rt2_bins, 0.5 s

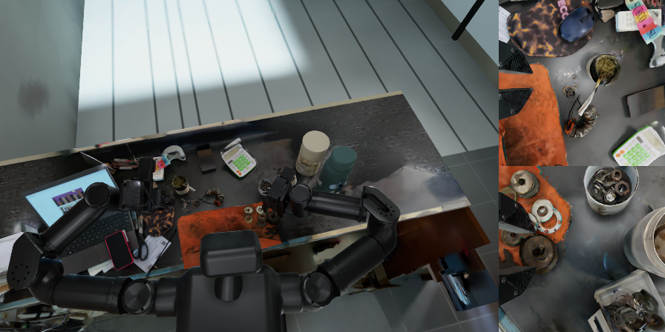R 350 -163 58, 0 0 -100, -50 -87 0, 42. L 343 237 206, 25 -17 -95, -5 -98 17, 18. Camera -93 -48 1276, 48 -2 -87, -3 -100 0

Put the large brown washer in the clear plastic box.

0 126 126 105 128 129 129 111 128 128 128 128 128 128 211
